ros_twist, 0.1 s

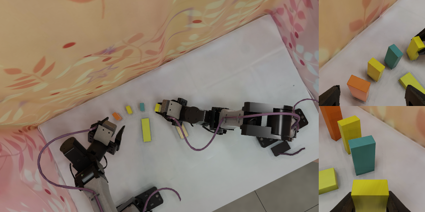R 281 58 46, 60 67 -43, 75 -66 1, 28. L 302 228 133, 45 -72 -53, -82 -57 7, 60. Camera 221 89 1227, 6 -3 -100, -47 -88 0

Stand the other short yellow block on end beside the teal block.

right_twist: {linear: {x: -0.004, y: -0.004, z: -0.026}, angular: {x: 0.04, y: 0.01, z: 0.01}}
right_gripper: {position: 0.016}
left_twist: {linear: {x: 0.000, y: 0.000, z: 0.000}, angular: {x: 0.00, y: 0.03, z: -0.01}}
left_gripper: {position: 0.060}
